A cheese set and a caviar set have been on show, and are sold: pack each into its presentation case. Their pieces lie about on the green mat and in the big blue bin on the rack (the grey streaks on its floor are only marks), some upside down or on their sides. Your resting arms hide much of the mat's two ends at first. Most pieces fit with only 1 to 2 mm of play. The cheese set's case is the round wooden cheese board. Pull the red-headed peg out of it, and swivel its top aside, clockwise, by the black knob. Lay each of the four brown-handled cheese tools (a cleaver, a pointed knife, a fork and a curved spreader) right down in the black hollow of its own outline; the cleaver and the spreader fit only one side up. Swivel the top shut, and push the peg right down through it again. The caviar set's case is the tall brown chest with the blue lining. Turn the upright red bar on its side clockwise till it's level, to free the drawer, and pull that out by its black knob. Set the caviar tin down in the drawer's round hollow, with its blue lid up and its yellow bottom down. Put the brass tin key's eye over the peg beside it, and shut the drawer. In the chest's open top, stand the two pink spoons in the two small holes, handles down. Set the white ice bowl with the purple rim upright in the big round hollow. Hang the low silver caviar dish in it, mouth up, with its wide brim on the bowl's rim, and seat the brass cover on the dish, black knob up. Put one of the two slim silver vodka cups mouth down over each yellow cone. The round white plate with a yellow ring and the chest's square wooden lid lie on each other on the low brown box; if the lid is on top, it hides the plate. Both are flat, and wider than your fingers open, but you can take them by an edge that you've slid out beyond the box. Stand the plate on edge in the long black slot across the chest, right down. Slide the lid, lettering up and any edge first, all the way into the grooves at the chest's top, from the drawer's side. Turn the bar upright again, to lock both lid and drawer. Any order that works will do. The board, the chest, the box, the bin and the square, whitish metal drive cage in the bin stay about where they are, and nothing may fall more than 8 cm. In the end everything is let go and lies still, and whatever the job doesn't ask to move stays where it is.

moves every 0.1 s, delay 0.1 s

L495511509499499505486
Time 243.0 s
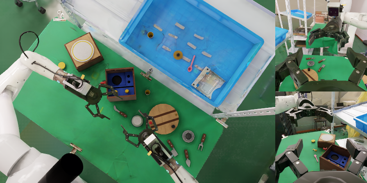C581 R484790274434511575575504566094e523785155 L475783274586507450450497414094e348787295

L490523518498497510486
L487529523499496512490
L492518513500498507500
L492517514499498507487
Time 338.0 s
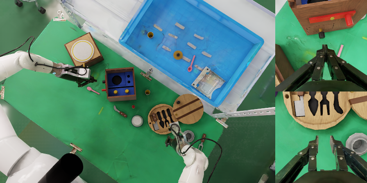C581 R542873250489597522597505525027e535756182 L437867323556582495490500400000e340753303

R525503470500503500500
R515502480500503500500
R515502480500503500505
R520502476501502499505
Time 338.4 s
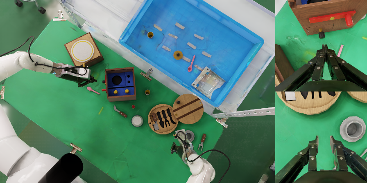C581 R549874241490597523597505522028e535756175 L437867323556582495490500400000e340753303

R523503471501503499500
R516502480
R513502485500503499500
R511502486
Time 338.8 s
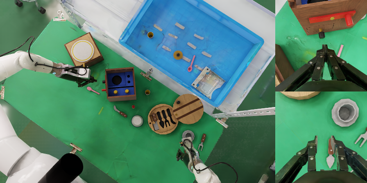C581 R557874233492597524598503520031e535756169 L437867323556582495490500400000e340753303

R512502485500501499500
R510501487e498505490
R507501490501501499500
R506503489
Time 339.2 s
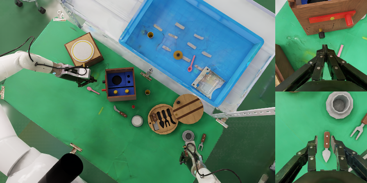C581 R561874229493596525598502519031e535757167 L437867323556582495490500400000e340753303

R506503491
R506501494
R504501494500501500500
R505501493
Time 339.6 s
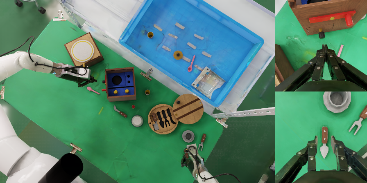C581 R563874226494596526598501518031e535758165 L437867323556582495490500400000e340753303

R503501495
R501501498
hold
hold
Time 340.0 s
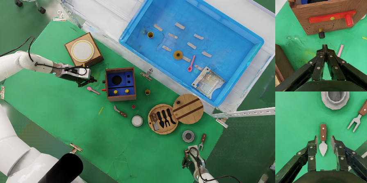C581 R564874224494596526599501517031e534758164 L437867323556582495490500400000e340753303

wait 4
R498512503
R497524505
R497527506
R498523506
R499513505
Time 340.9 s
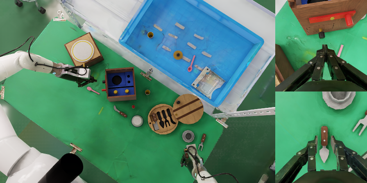C581 R564883226494597525599501517031e534762167 L437867323556582495490500400000e340753303

R499505502500501499474
R501500501500501499474
R502500498500500499484
R502500497500500500491
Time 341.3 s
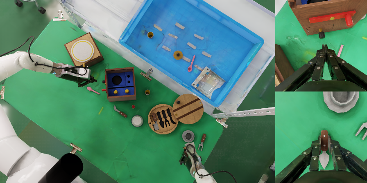C581 R563885227495596526599501517016e534763167 L437867323556582495490500400000e340753303

R502501498500500500491
R500500500500500500491
R499484501
R499468501
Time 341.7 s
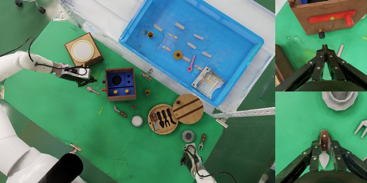C581 R563884226494597525599501517016e534762167 L437867323556582495490500400000e340753303

R504475501
R504491500
R501499499
hold
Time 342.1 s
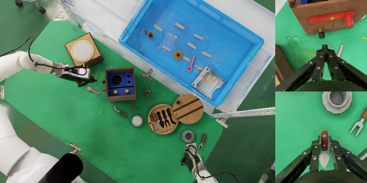C581 R563877227495596526599501517016e534759166 L437867323556582495490500400000e340753303

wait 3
R492497512499499501490
R484496524499498502490
R478495534500496502490
R484497524500497501490
R484496523500497501490
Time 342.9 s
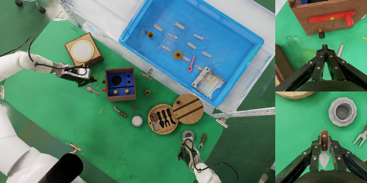C581 R557876235492597525598503519016e535758171 L437867323556582495490500400000e340753303

R482496527499497501490
R477495534500496501490
R483497524500497500490
R484498523500497500490
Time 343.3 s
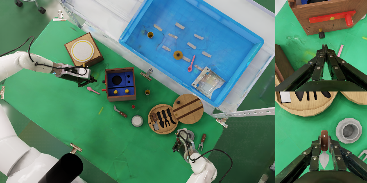C581 R550874245490597524597505522016e535758179 L437867323556582495490500400000e340753303

R483498528
R477496534500497500490
R484497524500497500490
R484498524501497500490
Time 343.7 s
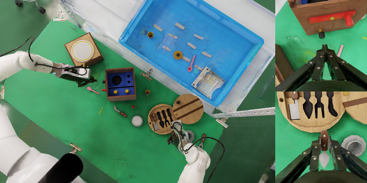C581 R543873254489597523597505524016e534758186 L437867323556582495490500400000e340753303

R481500527501498499490
R477499534501497499490
R484499524501497499490
R484499524
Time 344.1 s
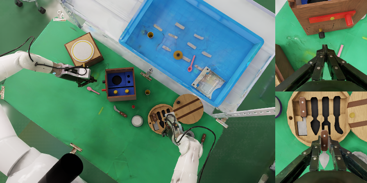C581 R536873264489597523596504527016e533758193 L437867323556582495490500400000e340753303

R483500526501498499490
R481499530502497499490
R484499524
R489500515
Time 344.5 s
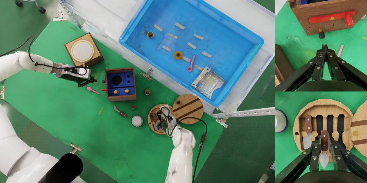C581 R530873273490597524596503529016e531758200 L437867323556582495490500400000e340753303

R493505511e497508505
R496509508501500499490e497510504
R493512505
R494509505
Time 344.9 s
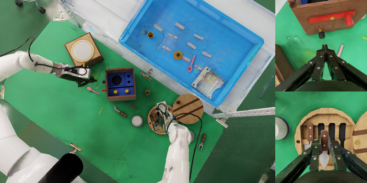C581 R528875277491596525596501529016e529760203 L437867323556582495490500400000e340753303

R495507505
R496507505
R496508505
R495507505
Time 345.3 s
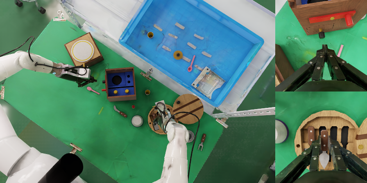C581 R527878279491596525596501529016e528762204 L437867323556582495490500400000e340753303

R496506504
R497503503
R498502501
R498501501
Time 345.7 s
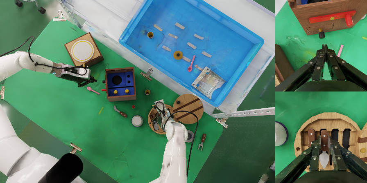C581 R526879280491596525596501529016e527763205 L437867323556582495490500400000e340753303

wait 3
R498502501501499500490
R498503501
R500503500
R501502500
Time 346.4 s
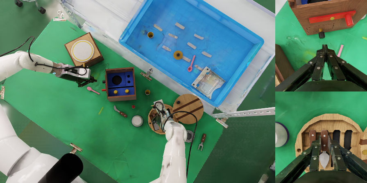C581 R525880280491596526595501530016e527764205 L437867323556582495490500400000e340753303

R501502500
R500503501
R500503501
R499503501
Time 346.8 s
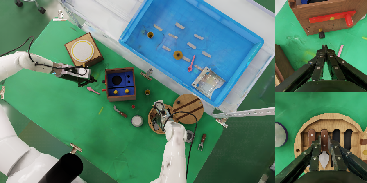C581 R525881280491596526595501530016e527764205 L437867323556582495490500400000e340753303

R500503501
R500504500
R499504500
R500504501
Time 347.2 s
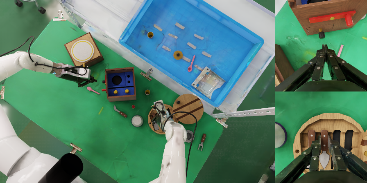C581 R525882280491596526595501530016e527765205 L437867323556582495490500400000e340753303

R500503501
R500500500
hold
hold
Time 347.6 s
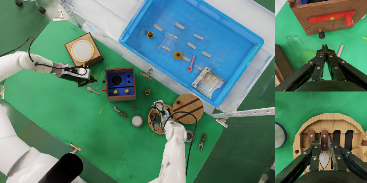C581 R525882280491596526595501530016e527765206 L437867323556582495490500400000e340753303

hold
R500500500500500500514
R500500500500500500507
hold
hold
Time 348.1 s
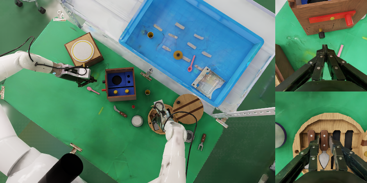C581 R525882280491596526595501530023e527765205 L437867323556582495490500400000e340753303

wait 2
R500494500
R500488500
R501475501
R501466501
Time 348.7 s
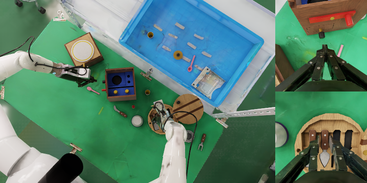C581 R525879280491596525595501530023e528763205 L437867323556582495490500400000e340753303

R502476502
R503490501
R501498499
hold
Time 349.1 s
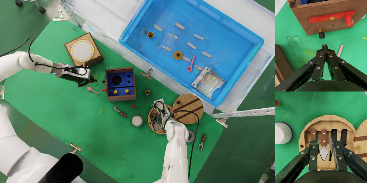C581 R525872280491596526595501530023e529759204 L437867323556582495490500400000e340753303

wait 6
R499495499501504503500 L500484500500501499532
R498489497502507507500 L500469500500503499532
R499486496502509508500 L501463501500503498526
R501491497501507505500 L501476501499502498508
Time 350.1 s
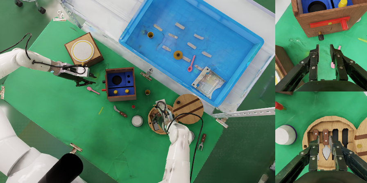C581 R524869280486595528597507524023e530759202 L437859323557582493488500401028e339750302

R500491498502506505500 L504477496499503500500
R498488497502508508500 L508471490499505501500
R499486495502509509500 L512466487500507501500
R500492496501505505500 L506481491500504501500
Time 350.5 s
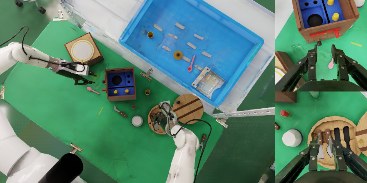C581 R524864279480593532598516514023e532758197 L439848321557582489483499401032e339746302

R499493497501505505500 L512490485500506503500
R497489497502507507500 L518494476499509505500
R499487495503509509500 L525491471499511506500
R500493495502506506500 L514496482499507504500
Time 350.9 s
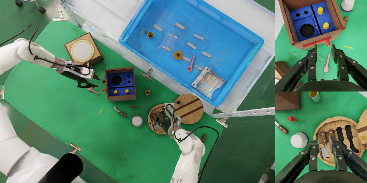C581 R523859278475589537597524506023e533758193 L445842313552584483474497403032e346742305

R500493496501506505500 L514498482500506504500e523496507
R497489497502507507500 L518500476500507506500
R497487496503508509500 L525499469501511506500
R499493495501506506500 L517500481501507504500
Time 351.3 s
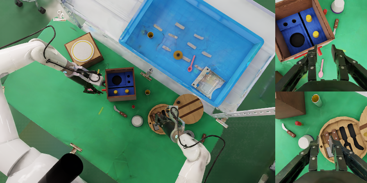C581 R522855277470586542594534498023e534758187 L452842305544587478465494406032e358739309

R500493495501506506500 L515501482501506504500
R498489497502506508500 L518502477502507505500
R498487495503508509500 L524500471503510505500
R498492496502505506500 L516500481502507503500
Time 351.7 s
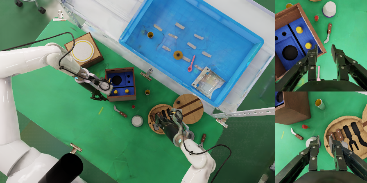C581 R521850276466581548590543491023e535759182 L460842296536590476457493410032e371735311

R500493496502505506504 L515501482503506503500
R498489497502506508500 L519503477504506504500
R498488495503508510500 L525502471504508504500
R499492496502505507500 L516502482503506502500
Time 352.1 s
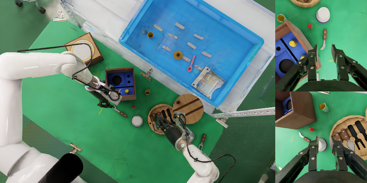C581 R520845275461575554584553486026e535760177 L467842287529593476449494414032e385732310

R500493495501505506500 L513510485503504502500e524503495
R498488497503506508500 L515519482504504503500
R498487495503507510500 L520523475505506503500
R499494495501505506500 L512514485503504502500
